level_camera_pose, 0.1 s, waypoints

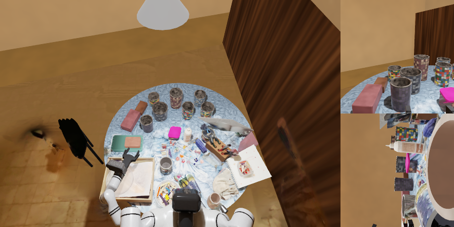R 121 1320 299, -54 6 84, 10 100 -1, 32. L -257 1197 525, 29 28 92, 95 -1 -30, 62. Camera 1432, -1 83 56, 100 1 0
R530830325446506584510600499032 L436799381529528592595499470062

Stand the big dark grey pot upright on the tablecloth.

R530830325446504584509600501000
